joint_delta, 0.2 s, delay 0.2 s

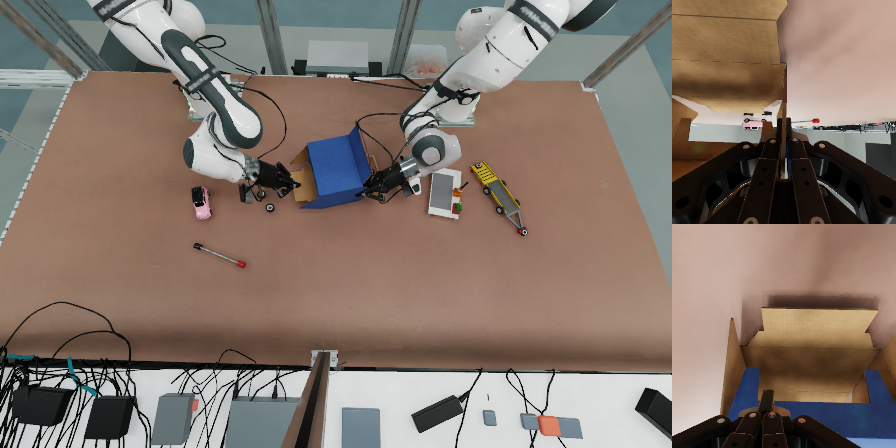R joints 8 20 27 -127 59 146 57, 427 -110 120, -14 63 -77, -97 -24 -2, 0. L joints -4 28 -30 -131 -123 149 -17, 431 110 68, 21 -80 -56, 96 28 -4, 4. Camera 839 28 932, -32 0 -95, -2 100 1

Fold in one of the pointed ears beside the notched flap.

R491511489514475473505500 L500500501500500500500496
